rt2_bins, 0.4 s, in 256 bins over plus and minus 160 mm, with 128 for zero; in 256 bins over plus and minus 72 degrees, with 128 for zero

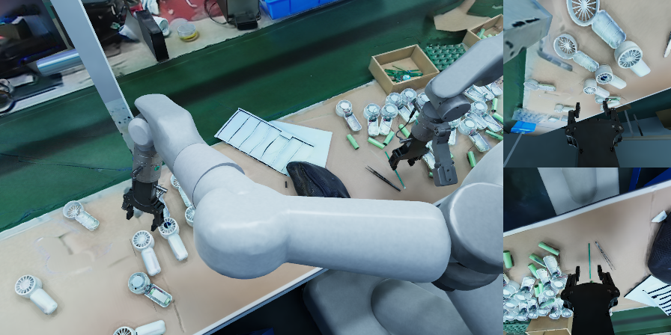R 259 -56 49, -1 0 -100, 23 97 0, 44. L 408 608 110, -20 39 -90, -79 -60 -8, 57. Camera -8 545 903, 45 -24 -86, -48 -88 0

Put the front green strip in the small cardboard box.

0 129 128 128 128 128 128 91 128 128 128 128 128 128 44
